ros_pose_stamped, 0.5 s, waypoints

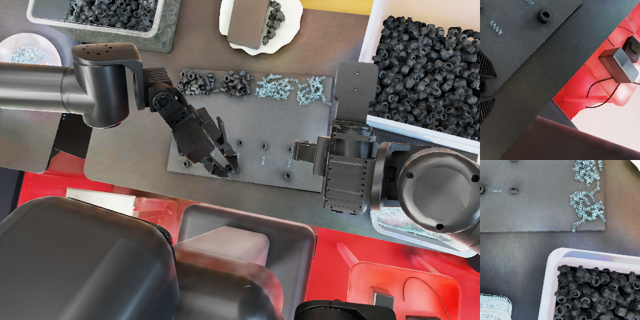R 271 -214 181, 20 2 -98, 6 -100 -1, 94. L 215 -5 56, -43 -45 -78, -72 69 0, 15. Camera 181 -170 850, 7 18 -98, 19 -97 -16
right_pose: {position: {x: 0.2713, y: -0.2139, z: 0.1807}, orientation: {x: -0.994, y: -0.031, z: -0.102, w: 0.006}}
right_gripper: {position: 0.0944}
left_pose: {position: {x: 0.2145, y: -0.0050, z: 0.0559}, orientation: {x: 0.371, y: -0.868, z: 0.130, w: 0.304}}
left_gripper: {position: 0.0153}

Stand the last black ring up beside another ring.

right_pose: {position: {x: 0.2714, y: -0.2140, z: 0.1807}, orientation: {x: -0.994, y: -0.031, z: -0.101, w: 0.006}}
left_pose: {position: {x: 0.2167, y: -0.0356, z: 0.0546}, orientation: {x: 0.402, y: -0.831, z: 0.167, w: 0.347}}
left_gripper: {position: 0.0078}
